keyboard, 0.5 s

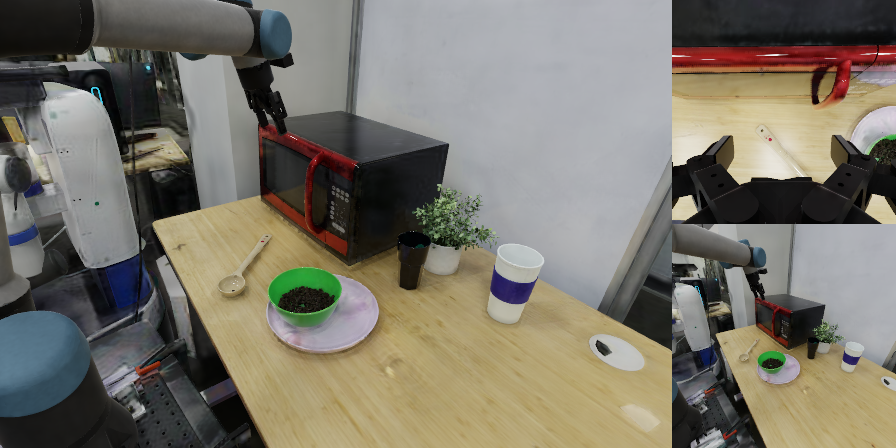R -151 248 925, 21 96 16, 60 0 -80, 85. Camera 589, 1 49 87, 100 -1 0

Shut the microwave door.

esc
